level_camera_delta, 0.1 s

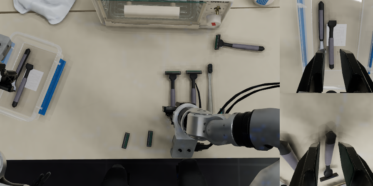R 50 826 94, -24 94 25, -97 -25 2, 25. L -327 749 172, 10 97 24, 94 -1 -35, 20. Camera 842, -4 99 17, 100 4 0

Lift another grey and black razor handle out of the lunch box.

R502492497500500500501 L500500500500500500499
